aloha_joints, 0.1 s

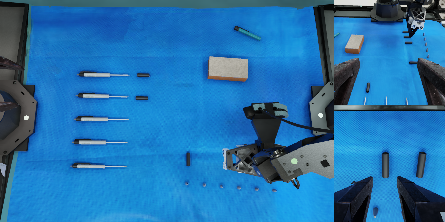R joints 26 2 34 -11 58 121, -106 -184 55, 16 2 -99, 3 -100 -1, 27. L joints 1 -89 68 -3 25 1, -5 286 289, -2 -100 -6, -100 1 4, 63. Camera -167 20 769, 24 -1 -97, 0 -100 1
[0.010, -1.549, 1.182, -0.061, 0.439, 0.012, 1.00, 0.461, 0.037, 0.586, -0.196, 1.008, 2.106, 0.42]

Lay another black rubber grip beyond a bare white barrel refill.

[0.010, -1.549, 1.182, -0.061, 0.439, 0.012, 1.00, 0.462, 0.048, 0.584, -0.197, 1.016, 2.103, 0.44]
